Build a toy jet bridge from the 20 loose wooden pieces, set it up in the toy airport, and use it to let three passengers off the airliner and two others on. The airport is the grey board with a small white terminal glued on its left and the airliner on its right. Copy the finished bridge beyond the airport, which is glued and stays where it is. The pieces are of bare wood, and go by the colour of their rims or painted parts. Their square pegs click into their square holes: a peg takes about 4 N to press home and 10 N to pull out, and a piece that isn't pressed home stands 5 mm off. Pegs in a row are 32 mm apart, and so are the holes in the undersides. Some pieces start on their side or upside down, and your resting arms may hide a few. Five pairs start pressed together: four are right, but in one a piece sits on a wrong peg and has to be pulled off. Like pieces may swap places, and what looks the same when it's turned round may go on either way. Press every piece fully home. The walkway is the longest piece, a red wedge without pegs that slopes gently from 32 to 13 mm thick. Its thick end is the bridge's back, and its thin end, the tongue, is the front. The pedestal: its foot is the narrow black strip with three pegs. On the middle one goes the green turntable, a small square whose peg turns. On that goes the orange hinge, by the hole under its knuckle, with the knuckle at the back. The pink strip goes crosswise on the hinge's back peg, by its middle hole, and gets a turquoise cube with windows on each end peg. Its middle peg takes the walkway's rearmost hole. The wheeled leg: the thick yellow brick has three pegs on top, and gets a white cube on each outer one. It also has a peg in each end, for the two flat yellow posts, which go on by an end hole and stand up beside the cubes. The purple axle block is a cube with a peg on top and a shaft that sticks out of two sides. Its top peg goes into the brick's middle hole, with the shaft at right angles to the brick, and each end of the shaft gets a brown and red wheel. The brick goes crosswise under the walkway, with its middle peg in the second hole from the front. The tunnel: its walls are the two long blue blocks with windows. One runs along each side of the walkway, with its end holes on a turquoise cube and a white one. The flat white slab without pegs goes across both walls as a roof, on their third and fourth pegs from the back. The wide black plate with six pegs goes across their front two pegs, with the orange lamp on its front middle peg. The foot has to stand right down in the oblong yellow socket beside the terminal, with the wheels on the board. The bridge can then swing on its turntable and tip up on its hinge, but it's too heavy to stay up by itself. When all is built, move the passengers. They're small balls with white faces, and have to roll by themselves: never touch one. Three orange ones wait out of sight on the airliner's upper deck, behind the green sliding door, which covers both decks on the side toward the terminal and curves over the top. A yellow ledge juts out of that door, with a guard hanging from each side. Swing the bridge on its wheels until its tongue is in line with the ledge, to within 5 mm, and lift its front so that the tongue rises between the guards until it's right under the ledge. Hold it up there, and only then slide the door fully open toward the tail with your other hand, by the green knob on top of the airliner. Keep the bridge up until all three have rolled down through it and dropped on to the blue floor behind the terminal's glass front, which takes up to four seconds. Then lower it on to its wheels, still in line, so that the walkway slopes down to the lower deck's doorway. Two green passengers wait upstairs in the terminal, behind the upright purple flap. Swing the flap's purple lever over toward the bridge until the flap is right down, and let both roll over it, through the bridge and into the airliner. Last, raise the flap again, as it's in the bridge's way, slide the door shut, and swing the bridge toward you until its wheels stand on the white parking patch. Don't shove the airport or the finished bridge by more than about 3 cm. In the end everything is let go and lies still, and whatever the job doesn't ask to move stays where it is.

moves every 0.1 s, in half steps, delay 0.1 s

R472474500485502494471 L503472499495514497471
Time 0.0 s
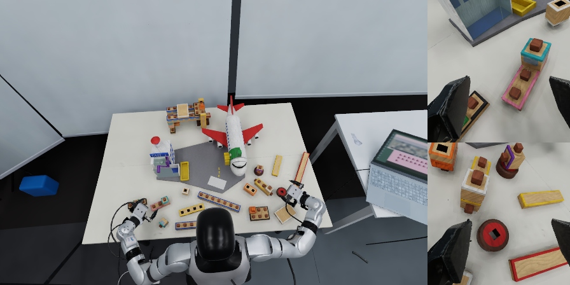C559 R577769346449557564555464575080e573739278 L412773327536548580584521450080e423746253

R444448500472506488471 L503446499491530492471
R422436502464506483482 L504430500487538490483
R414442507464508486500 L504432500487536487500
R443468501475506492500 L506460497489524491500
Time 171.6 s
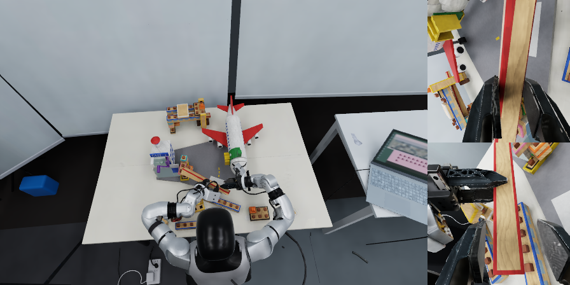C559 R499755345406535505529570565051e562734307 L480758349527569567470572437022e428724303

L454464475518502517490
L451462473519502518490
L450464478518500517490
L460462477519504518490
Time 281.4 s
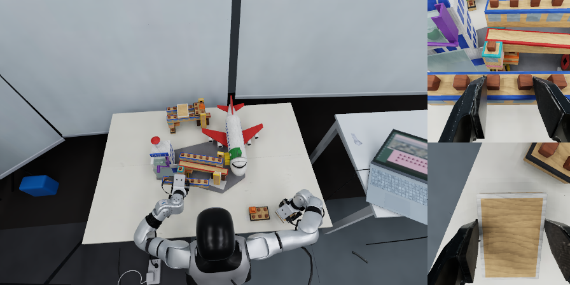C559 R575780318477596486447500585063e576717287 L453751352498554584600506499045e421739286

L514464555516468472490
L518460560516474477490
L524460561514484480490
L523466555511492486490
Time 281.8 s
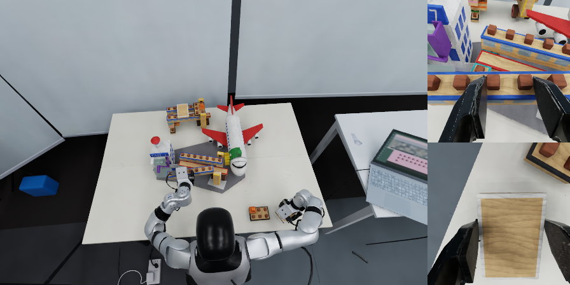C559 R575780318477596486447500585063e576717287 L458745361493547588599489513045e428742294

L521480543503508499490
L523486532497524510490
L524494521492536518490
L522500513489538519490
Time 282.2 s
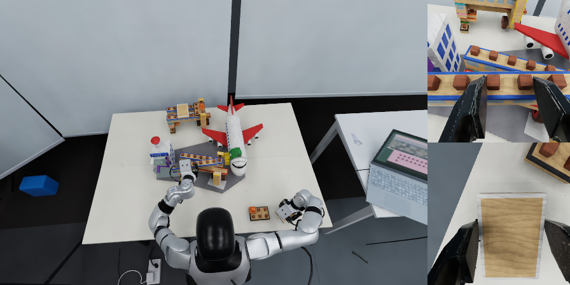C559 R575780318477596486447500585063e576717287 L463742368499545589599489506045e432740300

L520508505491532515490e501486510
L513512501494522510490e506500506
L509510501498516508490
L498502503499508506490
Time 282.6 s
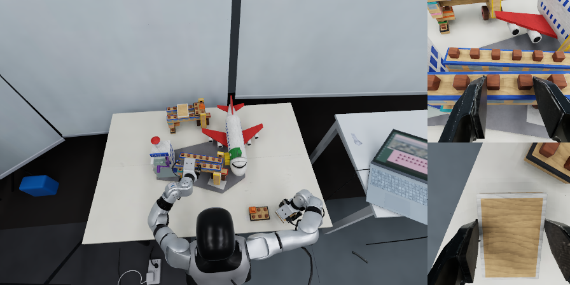C559 R575780318477596486447500585063e576717287 L467745368512551585599497488045e431737301

L499504502
L496506500
L496506500
hold
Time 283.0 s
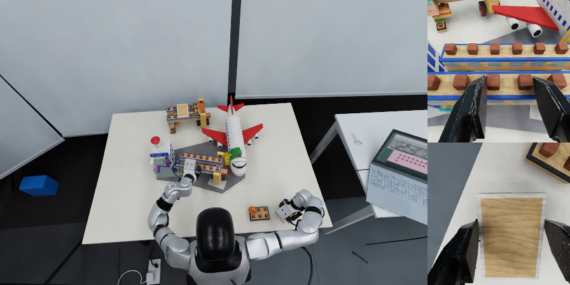C559 R575780318477596486447500585063e576717287 L467748367513552584599499485045e431738301

L498492503
L498490503
L498490503
L497490505
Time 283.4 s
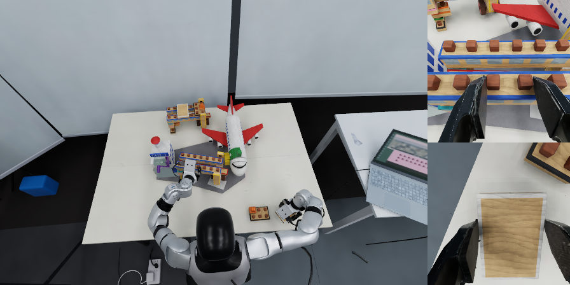C559 R575780318477596486447500585063e576717287 L467748367514552584599499485045e431738300

L497490505
L497490505
L495492504
L496496502
hold
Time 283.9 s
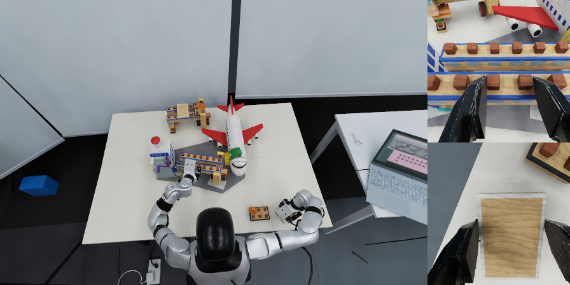C559 R575780318477596486447500585063e576717287 L467747368513552585599499485045e431738300

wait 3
L500500496
L502502489499500502490
L502506489
L503510490
